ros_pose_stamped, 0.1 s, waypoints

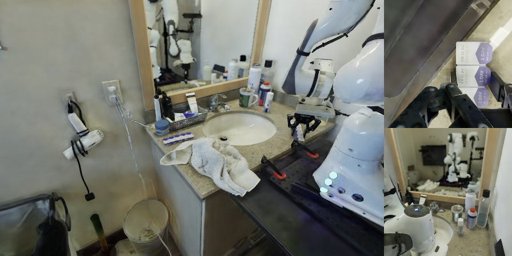R 257 -221 12, -1 0 -100, 80 61 0, 45. Camera -104 622 498, 72 -46 -51, -54 -84 0
pose: {position: {x: 0.2569, y: -0.2205, z: 0.0115}, orientation: {x: -0.444, y: -0.896, z: 0.000, w: 0.004}}
gripper: {position: 0.0455}

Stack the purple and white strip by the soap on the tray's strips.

pose: {position: {x: 0.2577, y: -0.2185, z: 0.0167}, orientation: {x: -0.441, y: -0.898, z: 0.001, w: 0.006}}
gripper: {position: 0.0055}
